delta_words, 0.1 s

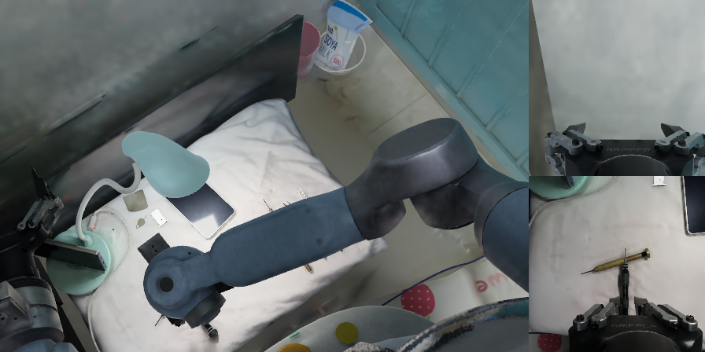R -120 1161 131, -4 100 -1, 77 4 64, 20. L -355 823 257, -40 29 87, 91 2 41, 104. Camera 1284, 0 95 31, 100 0 0

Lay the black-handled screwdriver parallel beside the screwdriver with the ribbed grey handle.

R right 1 down 2 near 1 tipaway 0 close 1
